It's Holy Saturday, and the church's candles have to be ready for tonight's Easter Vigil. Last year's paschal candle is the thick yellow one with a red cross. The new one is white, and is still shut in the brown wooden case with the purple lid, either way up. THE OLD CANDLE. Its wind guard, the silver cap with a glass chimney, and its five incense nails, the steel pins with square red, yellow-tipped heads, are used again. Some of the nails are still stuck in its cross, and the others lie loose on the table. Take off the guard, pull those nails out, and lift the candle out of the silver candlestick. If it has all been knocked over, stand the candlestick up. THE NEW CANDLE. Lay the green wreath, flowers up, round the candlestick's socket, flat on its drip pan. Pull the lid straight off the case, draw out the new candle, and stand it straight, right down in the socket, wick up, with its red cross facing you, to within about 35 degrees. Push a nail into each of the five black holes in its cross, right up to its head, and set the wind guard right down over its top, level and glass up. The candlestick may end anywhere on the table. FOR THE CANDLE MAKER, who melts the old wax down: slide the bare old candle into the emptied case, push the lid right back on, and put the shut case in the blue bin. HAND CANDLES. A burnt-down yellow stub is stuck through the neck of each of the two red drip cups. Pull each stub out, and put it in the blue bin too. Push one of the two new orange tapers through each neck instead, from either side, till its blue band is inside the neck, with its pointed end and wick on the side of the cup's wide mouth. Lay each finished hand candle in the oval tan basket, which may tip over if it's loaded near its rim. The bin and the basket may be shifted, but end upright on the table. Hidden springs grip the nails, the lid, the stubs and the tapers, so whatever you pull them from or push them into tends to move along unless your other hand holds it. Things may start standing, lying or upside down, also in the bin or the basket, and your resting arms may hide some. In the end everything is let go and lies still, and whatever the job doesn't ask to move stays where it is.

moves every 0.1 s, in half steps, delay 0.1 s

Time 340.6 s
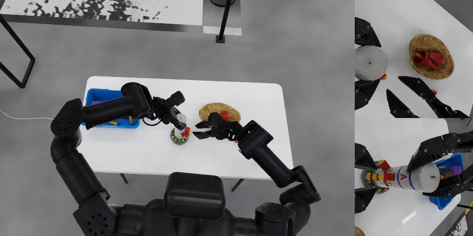C564 R530783369436572527537498593033e617739282 L510772377546587519537501407056e413688325

R572528502498496496500 L500504496500514502490
R576534503498496496500 L500504498498516500490
R550524502 L498504498498510500490
R552524502496500496500 L500504498500514500490
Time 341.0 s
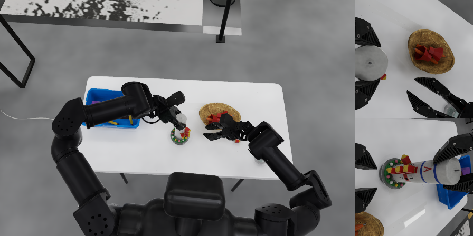C564 R542788370437574524533498594033e623735277 L510772377547587514528501404056e414688325

R560524501498496496500 L500504498500522500490
R578532503499496494500 L498504498498524500490
R552526500 L498504498500516500490
R550524500496498496500 L498504500500516500490
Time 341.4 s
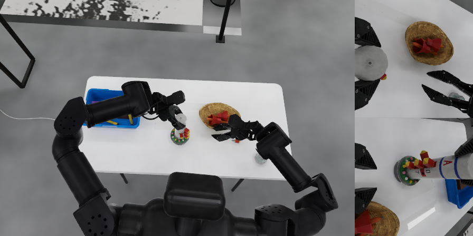C564 R554792370438575522531498595033e626732275 L510772377549587507513501401056e415687326

R559526499496496496500 L500504500500522502490
R576532503499498494500 L498504500500524502490
R550522502 L498504500500514500490
R551524498498498498500 L498504500500514500490
